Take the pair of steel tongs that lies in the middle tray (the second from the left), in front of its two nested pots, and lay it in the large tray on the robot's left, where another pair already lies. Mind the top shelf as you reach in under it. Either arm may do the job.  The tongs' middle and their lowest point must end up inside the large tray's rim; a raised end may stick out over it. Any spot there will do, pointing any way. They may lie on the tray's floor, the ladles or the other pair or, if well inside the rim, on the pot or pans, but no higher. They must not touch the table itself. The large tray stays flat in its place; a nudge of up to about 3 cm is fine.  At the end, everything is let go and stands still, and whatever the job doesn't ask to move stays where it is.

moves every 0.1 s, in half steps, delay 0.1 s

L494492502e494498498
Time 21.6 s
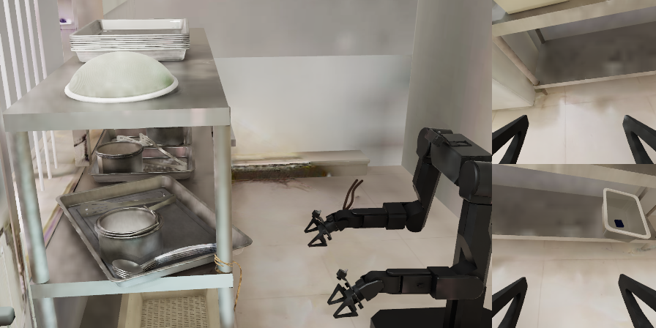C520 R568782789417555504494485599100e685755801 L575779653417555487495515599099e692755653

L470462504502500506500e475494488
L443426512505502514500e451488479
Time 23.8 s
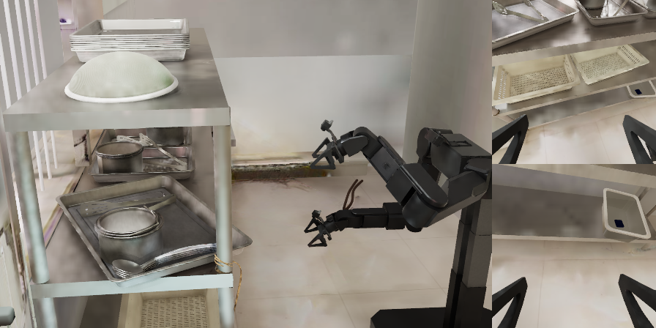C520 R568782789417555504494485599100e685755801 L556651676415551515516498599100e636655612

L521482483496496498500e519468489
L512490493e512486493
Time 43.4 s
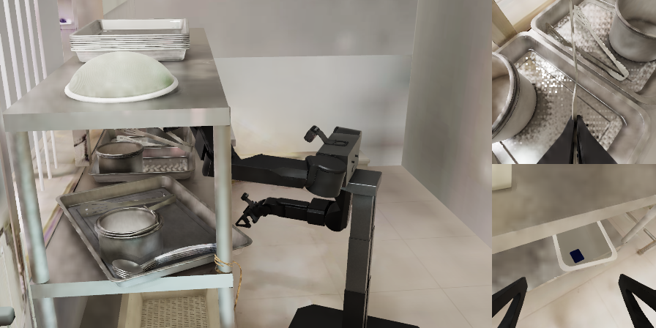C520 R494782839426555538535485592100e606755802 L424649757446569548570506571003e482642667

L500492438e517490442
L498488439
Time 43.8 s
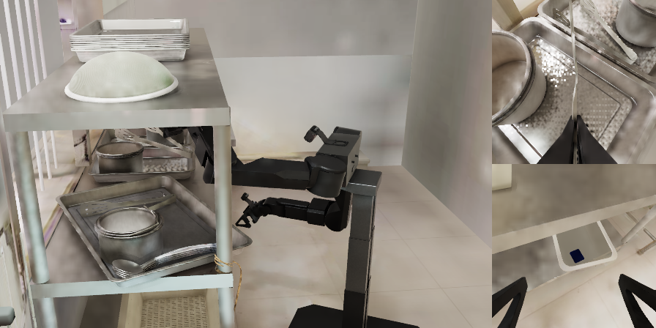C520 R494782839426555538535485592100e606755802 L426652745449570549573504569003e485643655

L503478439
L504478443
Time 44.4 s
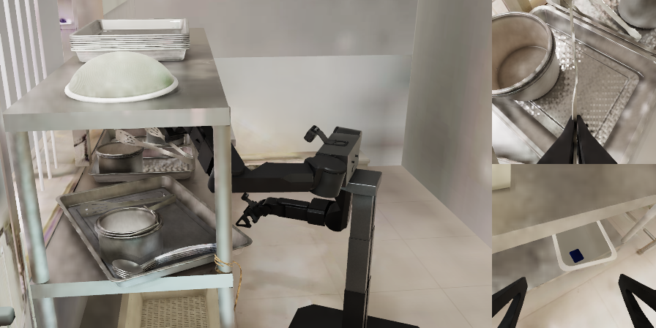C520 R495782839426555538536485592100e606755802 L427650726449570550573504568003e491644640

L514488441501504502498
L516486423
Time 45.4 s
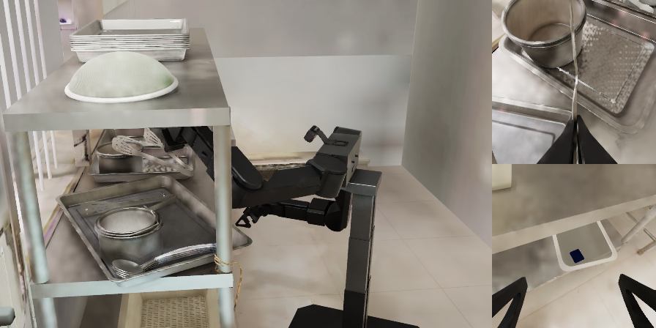C520 R494782839426555538535485592100e606755802 L433651701452570553578506563003e505647620

L506488436504496500498
L508486441
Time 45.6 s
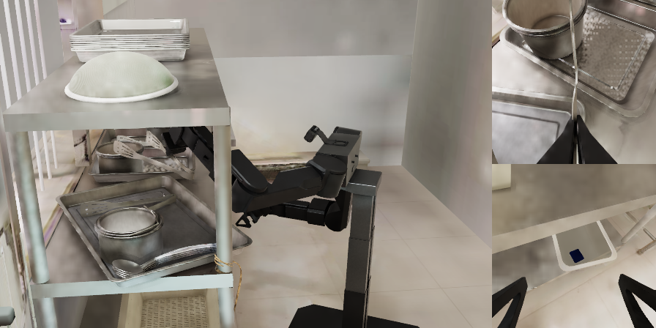C520 R494782839426555538536485592100e606755802 L434652695452571552577505564003e507648617

L513484437503502503498
L514484420e549504460
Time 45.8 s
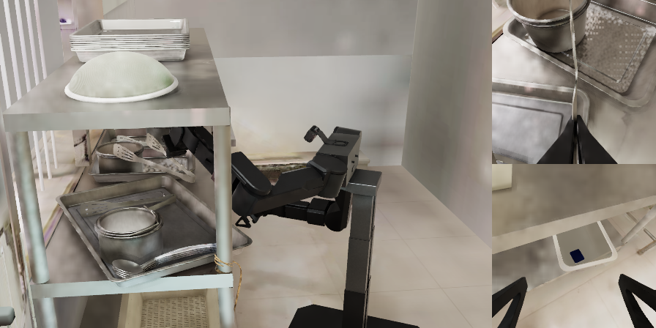C520 R494782839426555538535485592100e606755802 L435652691454571553578505562003e510648615

L507482433505494502498e541498467
L505484436503496503498
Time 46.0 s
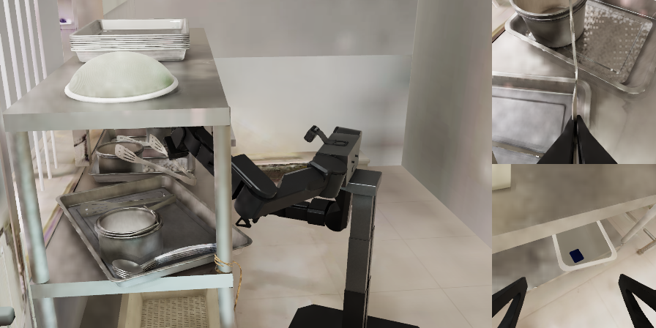C520 R495782839426555538536485592100e606755802 L438651683453570553578505562003e514649611

L509492434
L510490413
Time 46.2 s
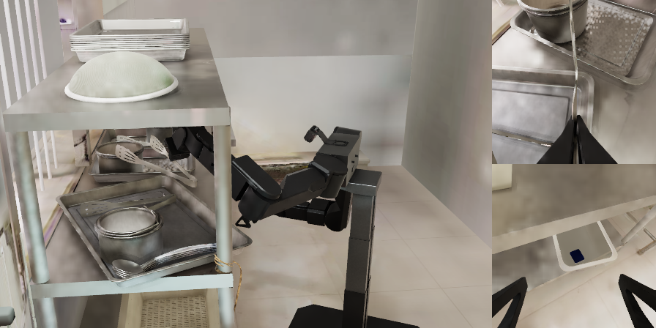C520 R494782839426555538535485592100e606755802 L439652681454570554580507559003e517649609

L500488427506492500498
L500486434507496502498
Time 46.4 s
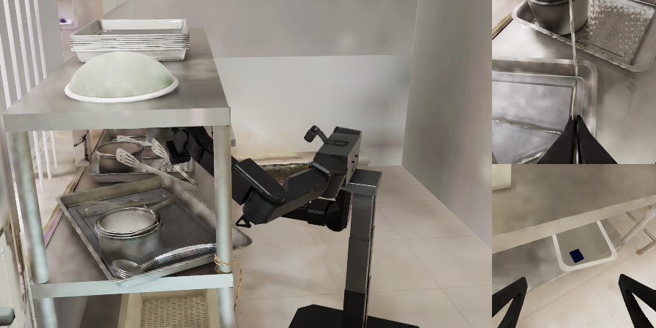C520 R494782839426555538535485592100e606755802 L440653674454571554580506560003e520651607

L508486431
L510490413505496502498
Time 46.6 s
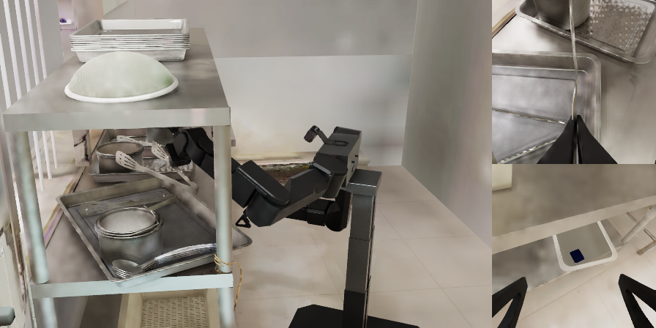C520 R494782839426555538535485592100e606755802 L442653669456571555582506557003e523652604

L504488426507492502498
L502492433507494502498
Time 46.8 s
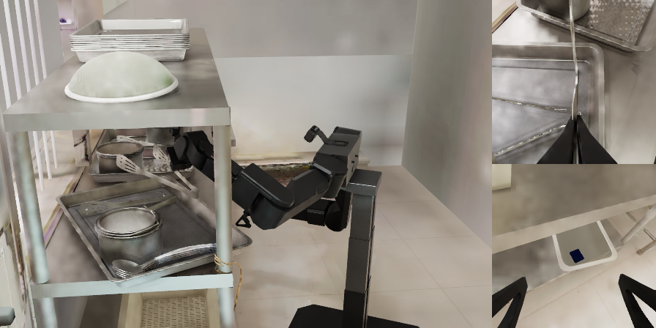C520 R494782839426555538535485592100e606755802 L443654663456571555581506558003e525653603

L509500433
L507508416504496500498
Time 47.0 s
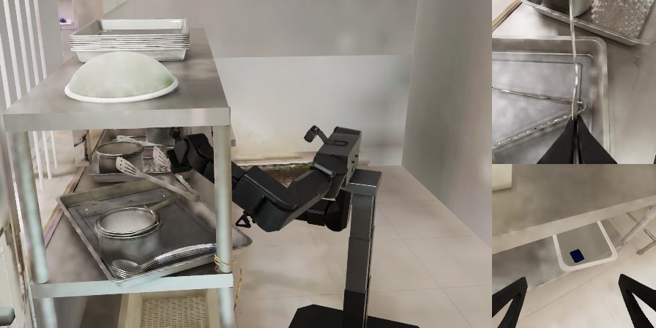C520 R494782839426555538535485592100e606755802 L444655660456571556582506557003e528653602

L502530416502492493498
L495542436499492492498
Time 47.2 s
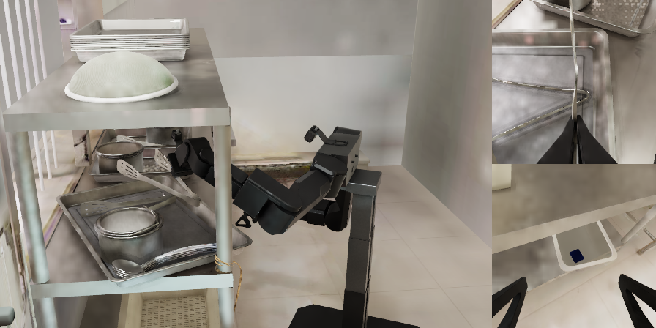C520 R494782839426555538535485592100e606755802 L445656653456570556582506556003e530655600

L494546455498496490498
L496530467500496494498
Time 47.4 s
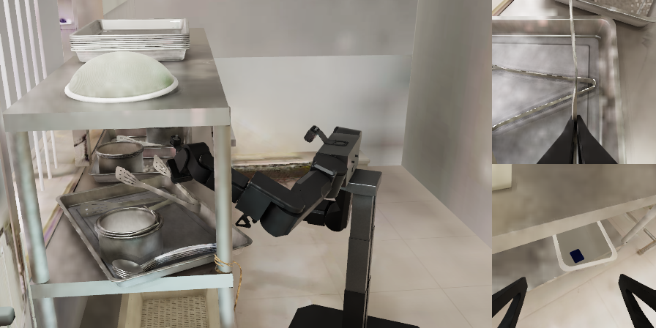C520 R494782839426555538535485592100e606755802 L445660649458572555582505557003e532655600

L494522472502494495498
L495526476500494496498
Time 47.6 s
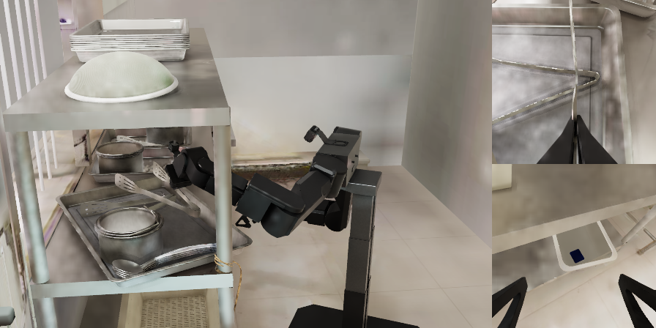C520 R494782839426555538535485592100e606755802 L445662647459574554582504557003e532655599

L493532477500494494498
L495526476500496496498
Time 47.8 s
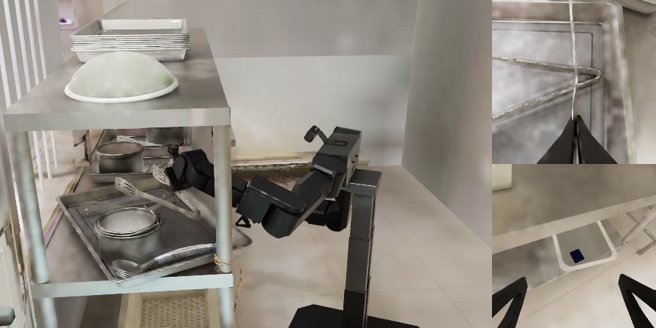C520 R494782839426555538535485592100e606755802 L445665647460574554582503557003e532655599

L493520477
L493518477499494498498
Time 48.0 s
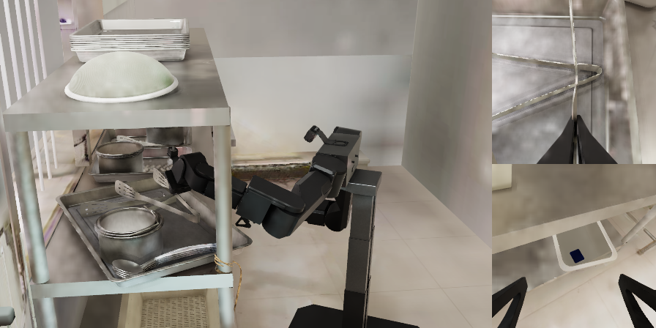C520 R494782839426555538535485592100e606755802 L445667647461575554583502556003e532655599

L495518476499494496498
L496516478501494497498
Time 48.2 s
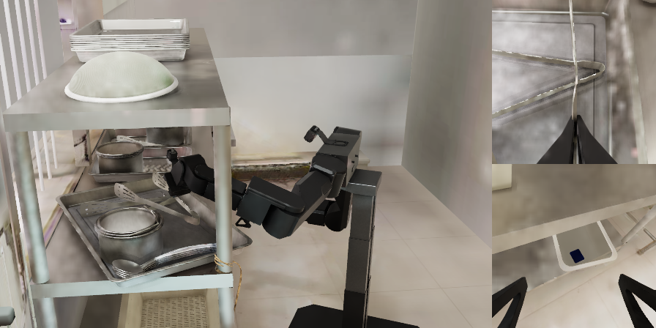C520 R494782839426555538535485592100e606755802 L444669646462576553583502556003e532656599

L496516478501494497498
L496512478499494498498
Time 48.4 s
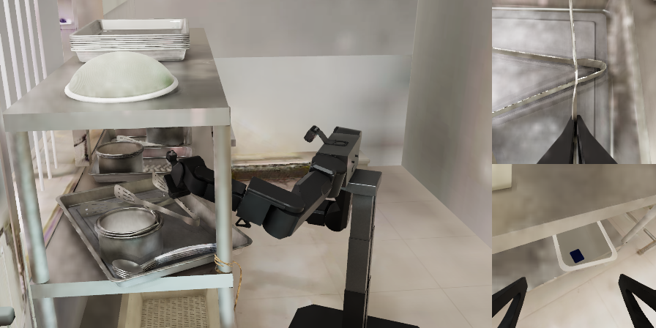C520 R494782839426555538535485592100e606755802 L444670646462576553583502556003e532656599

L495506481499494498498
L495502482
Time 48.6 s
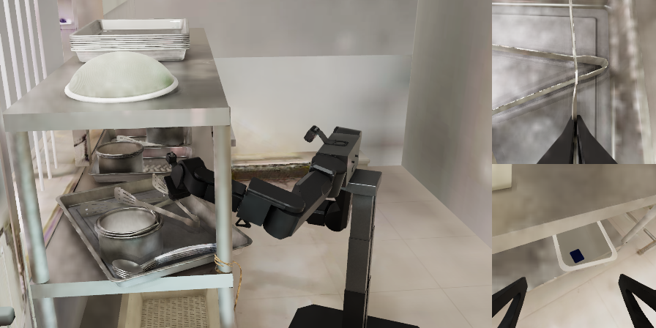C520 R494782839426555538535485592100e606755802 L444671645463576552583502556003e532656599

L495500482
L495500482
L496500484
L496500484
L496500484
L496500484
L496500484
L496500484
L496500484
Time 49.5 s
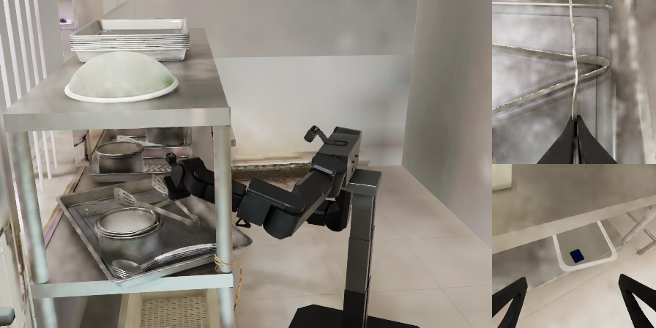C520 R494782839426555538535485592100e606755802 L444671645462576552582502557003e532656599

L498500488
L499500492
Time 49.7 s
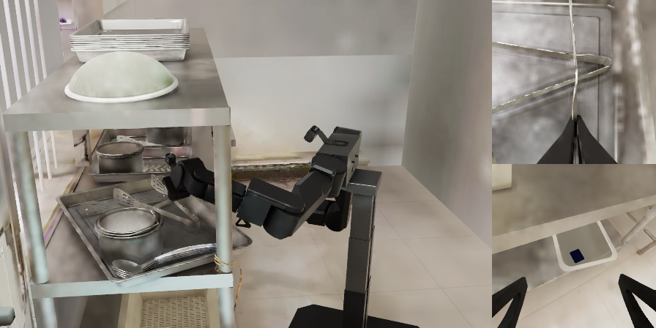C520 R494782839426555538535485592100e606755802 L444671644462576552582501558003e532656599

L500500496
hold
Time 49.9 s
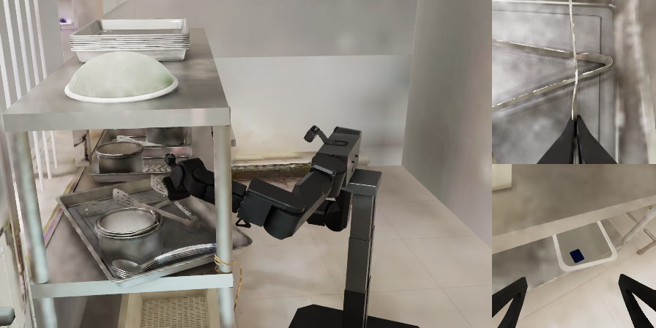C520 R494782839426555538535485592100e606755802 L444671644462576552581501558003e532656599

hold
hold
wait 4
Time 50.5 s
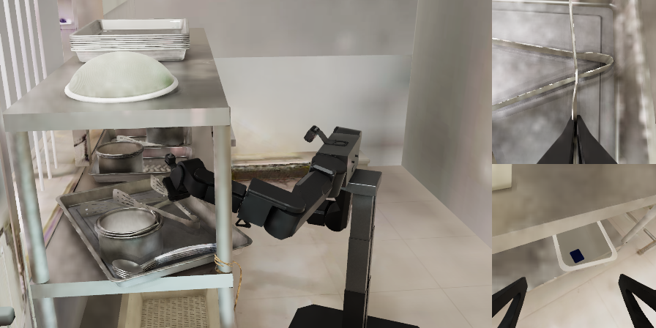C520 R494782839426555538535485592100e606755802 L444671643462576552581501558003e532656599

hold
L500506500
L500512500
L499514498
L501516502
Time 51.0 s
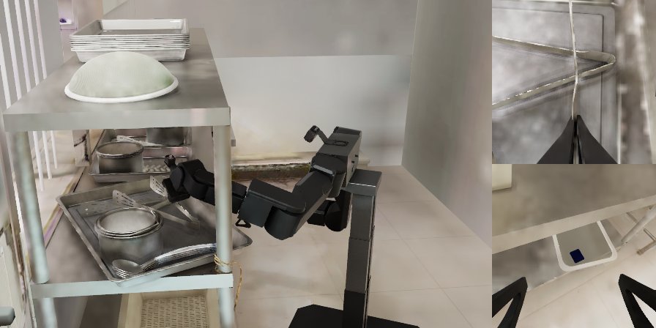C520 R494782839426555538535485592100e606755802 L444673643461576552581501559003e533656599

L501516502
L503516501
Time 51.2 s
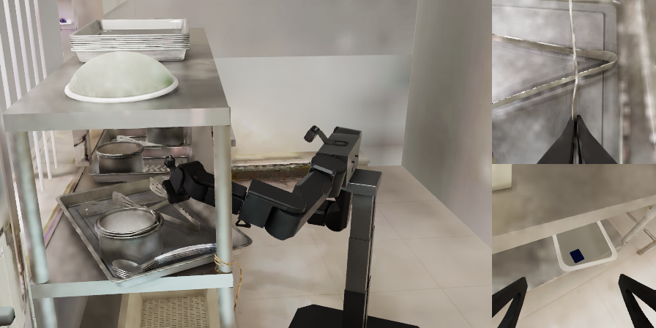C520 R494782839426555538535485592100e606755802 L443673643461576552581501559003e533656599

L503516503
L502516506500502500498
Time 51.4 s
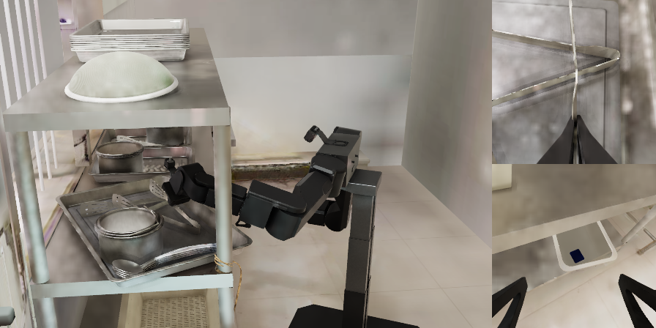C520 R494782839426555538535485592100e606755802 L443675642461576552581501559003e533656599

L504516505
L500500500500500500498
